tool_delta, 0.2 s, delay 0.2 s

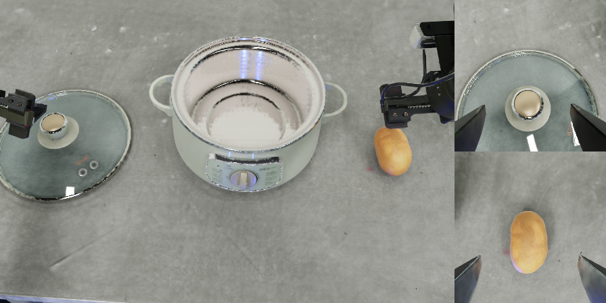R 279 493 387, -3 93 37, 100 0 8, 80. L -302 476 403, 26 72 64, 93 0 -37, 70. Camera 625, 0 83 55, 100 0 0

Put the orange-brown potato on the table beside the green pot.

done
